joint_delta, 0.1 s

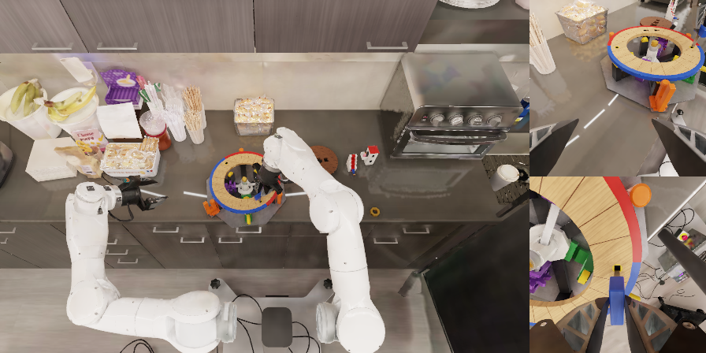R joints -148 98 116 -52 -93 18 -76, 466 52 141, -22 28 -93, -78 -63 0, 12. L joints 48 -7 -55 -71 -46 19 -74, 467 423 174, 50 -62 -61, -78 -62 -1, 77. Camera -111 26 1234, 51 1 -86, 1 -100 -1

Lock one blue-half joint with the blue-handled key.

R492497500505500504500488 L500500500500500500500501
